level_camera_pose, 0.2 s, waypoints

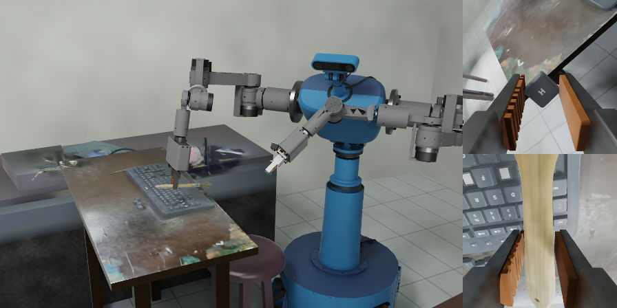R -191 689 1592, -14 98 -14, 35 -8 -93, 19. L 123 608 1525, -70 64 -30, 12 52 84, 22. Base. Camera 784, 0 34 94, 100 0 0
R452672648486598486535492407019 L531652631430564470512552584022 B500500500

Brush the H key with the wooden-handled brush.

R443674653482598490546499411015 L531652631430564470512552585018
